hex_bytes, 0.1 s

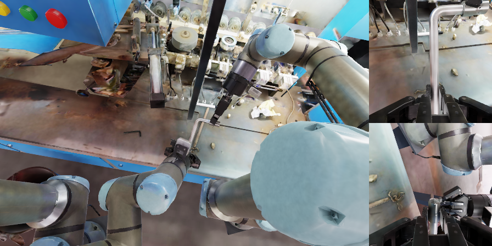R 162 523 280, -40 64 -65, -31 -76 -57, 23. L 74 617 188, 33 77 55, 91 -11 -39, 15. Camera 768, 9 89 45, 99 -10 0

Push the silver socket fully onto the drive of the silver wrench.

8187F78068017DF7FCFFF800800800800800800FF4
